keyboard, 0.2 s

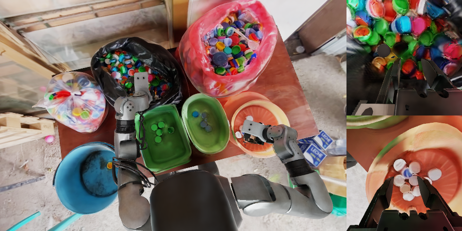R 322 679 33, -21 98 6, 38 2 93, 47. L -115 646 205, -1 88 47, 100 -2 6, 40. Camera 724, 0 99 16, 100 0 0

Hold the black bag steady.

R> d1 f12 w3 e1 x1 L> d2 f11 w2 i1
